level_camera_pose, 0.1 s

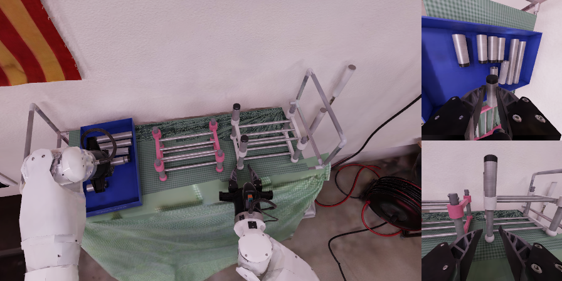R 93 764 327, -2 26 97, 100 -1 3, 39. L -292 735 346, 7 89 46, -18 -44 88, 21. Camera 813, 0 87 50, 100 0 0
R523691332498526597600499503039 L427684336507589546482456588021

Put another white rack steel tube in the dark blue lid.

R523691332498526597600499503040 L428685337508589545480458588000
